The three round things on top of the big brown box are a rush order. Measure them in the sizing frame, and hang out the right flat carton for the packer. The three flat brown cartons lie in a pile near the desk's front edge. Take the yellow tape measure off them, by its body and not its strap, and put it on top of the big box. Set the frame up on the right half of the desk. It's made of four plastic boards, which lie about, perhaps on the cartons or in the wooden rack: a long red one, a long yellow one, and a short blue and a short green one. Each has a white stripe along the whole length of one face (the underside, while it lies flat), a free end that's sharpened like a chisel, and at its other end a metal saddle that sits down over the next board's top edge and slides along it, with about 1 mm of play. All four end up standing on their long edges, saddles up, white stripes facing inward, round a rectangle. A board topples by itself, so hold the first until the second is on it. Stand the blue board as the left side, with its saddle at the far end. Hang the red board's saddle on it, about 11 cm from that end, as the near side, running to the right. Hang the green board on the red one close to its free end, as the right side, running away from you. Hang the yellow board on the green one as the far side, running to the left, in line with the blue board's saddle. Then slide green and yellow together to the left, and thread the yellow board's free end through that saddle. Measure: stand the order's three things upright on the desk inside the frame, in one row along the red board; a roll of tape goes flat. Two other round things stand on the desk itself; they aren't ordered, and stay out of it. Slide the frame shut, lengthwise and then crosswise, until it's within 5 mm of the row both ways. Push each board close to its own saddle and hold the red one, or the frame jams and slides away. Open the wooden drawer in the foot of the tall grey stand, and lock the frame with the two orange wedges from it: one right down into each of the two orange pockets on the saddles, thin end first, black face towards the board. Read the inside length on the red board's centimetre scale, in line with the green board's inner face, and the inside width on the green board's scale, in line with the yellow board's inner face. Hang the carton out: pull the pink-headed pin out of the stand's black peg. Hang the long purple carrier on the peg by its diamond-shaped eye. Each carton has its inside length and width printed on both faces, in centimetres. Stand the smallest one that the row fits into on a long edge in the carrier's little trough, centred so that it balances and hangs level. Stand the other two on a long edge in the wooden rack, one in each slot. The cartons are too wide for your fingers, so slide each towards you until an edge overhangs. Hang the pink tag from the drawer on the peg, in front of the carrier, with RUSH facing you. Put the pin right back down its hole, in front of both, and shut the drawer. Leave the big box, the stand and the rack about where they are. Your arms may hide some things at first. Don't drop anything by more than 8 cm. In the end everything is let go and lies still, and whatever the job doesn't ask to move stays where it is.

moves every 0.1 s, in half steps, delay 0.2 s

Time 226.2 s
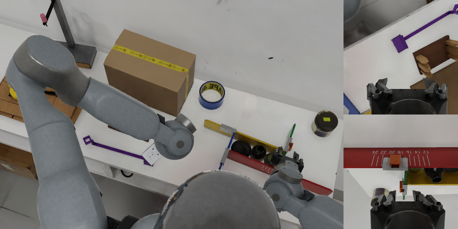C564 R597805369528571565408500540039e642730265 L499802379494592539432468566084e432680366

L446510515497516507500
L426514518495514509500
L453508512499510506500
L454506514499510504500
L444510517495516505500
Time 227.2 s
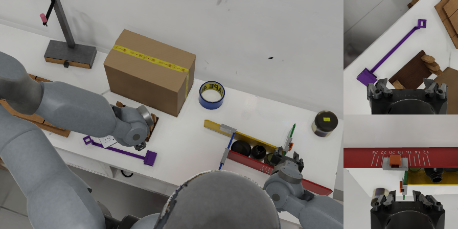C564 R597805369528571565408500540039e642730265 L472806386493594535453466582084e411674353

L450504518497510505500
L451500520497508505500e508456497
L443500525495514505500e520442501
L427498536495518509500
L447500523495510507500
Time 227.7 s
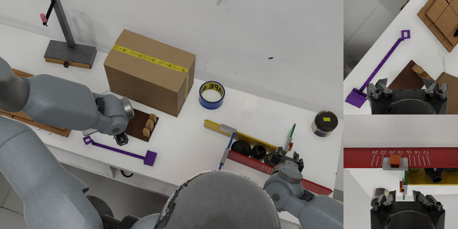C564 R597805369528571565408500540039e642730265 L459807391493595531465469588084e408666349

L451496524497508505500e525460506
L444494529495514505500e532454507
L425494537493516509500
L452496526497508507500
L452494528497508507500
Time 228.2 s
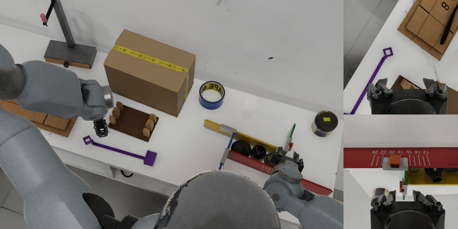C564 R597805369528571565408500540039e642730265 L445807397492596526478473594084e413656349

L444494527495514507500
L427490538496514511500e493496493
L454494526497508507500e480508487
L454494528497506505500
L444492529495512507500
